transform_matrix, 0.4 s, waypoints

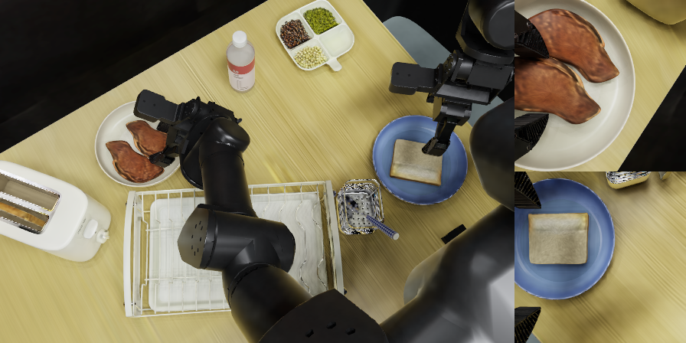R 230 -260 121, 0 0 -100, 71 -71 0, 105. L 558 226 24, 40 43 -81, 72 -69 -1, 65. Camera 107 256 1056, 25 -17 -95, -56 -83 0
right matrix: 0.706 0.708 -0.004 0.230 0.708 -0.706 -0.004 -0.260 -0.005 0.000 -1.000 0.121; gripper: 0.105
left matrix: 0.561 0.725 0.400 0.558 0.584 -0.689 0.430 0.226 0.587 -0.008 -0.810 0.024; gripper: 0.065

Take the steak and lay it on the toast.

right matrix: 0.706 0.709 -0.003 0.230 0.709 -0.706 -0.007 -0.261 -0.007 0.003 -1.000 0.121
left matrix: 0.672 0.561 0.483 0.538 0.456 -0.828 0.326 0.195 0.583 0.001 -0.813 0.166; gripper: 0.024
